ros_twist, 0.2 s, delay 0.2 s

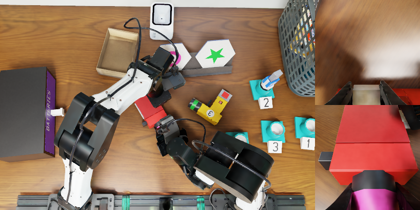R 255 6 14, 75 45 -48, 52 -86 0, 37. L 357 9 40, 10 -23 -97, -87 -50 2, 27. Camera 26 34 900, 33 -2 -94, 0 -100 2

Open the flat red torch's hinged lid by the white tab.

right_twist: {linear: {x: 0.003, y: 0.003, z: 0.004}, angular: {x: 0.02, y: 0.00, z: 0.00}}
right_gripper: {position: 0.000}
left_twist: {linear: {x: -0.014, y: 0.025, z: 0.063}, angular: {x: -0.03, y: 0.01, z: -0.03}}
left_gripper: {position: 0.022}
